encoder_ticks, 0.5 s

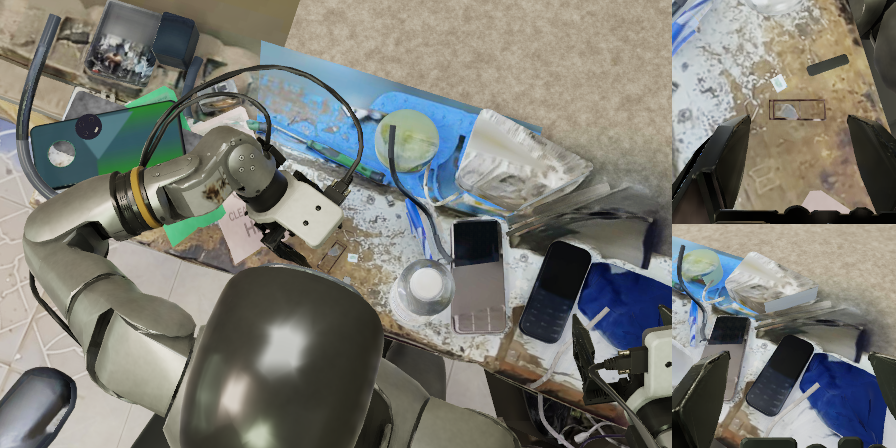R joints 22 -35 -69 -47 19 68 83, 165 -270 168, 74 34 -57, 41 -91 -2, 82. L joints -32 55 -40 -30 -9 34 -72, 172 41 38, -21 -60 -77, -95 32 1, 54. Camera 27 -23 983, 18 5 -98, 30 -96 0
2296,1645,1263,1518,2260,2817,2987,82,1685,2669,1597,1706,1944,2434,1225,54

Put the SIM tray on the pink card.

2296,1645,1263,1518,2260,2817,2987,82,1698,2655,1571,1720,1961,2420,1248,53
